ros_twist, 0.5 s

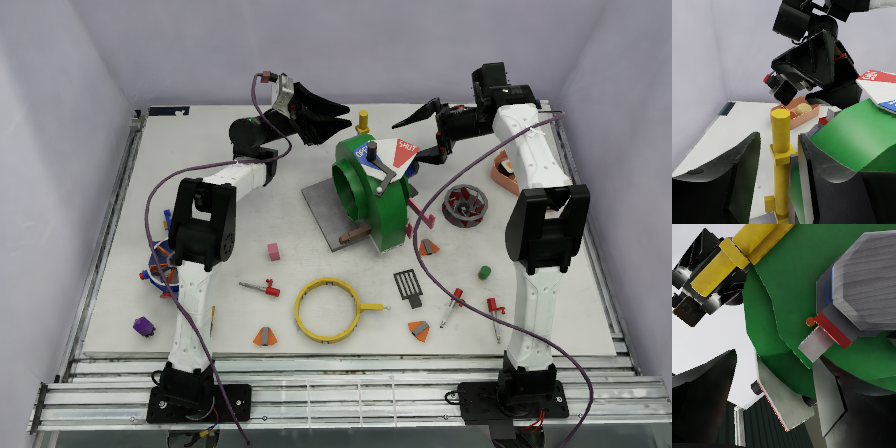R 449 -104 247, 11 90 -42, -63 -27 -73, 63. L 508 15 264, 9 -94 33, -99 -10 0, 31. Camera -165 18 971, 51 2 -86, -1 -100 -2

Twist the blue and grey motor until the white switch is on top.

right_twist: {linear: {x: 0.008, y: -0.037, z: 0.038}, angular: {x: 0.00, y: 0.03, z: 0.00}}
right_gripper: {position: 0.063}
left_twist: {linear: {x: 0.000, y: 0.000, z: 0.000}, angular: {x: 0.00, y: 0.00, z: 0.00}}
left_gripper: {position: 0.032}
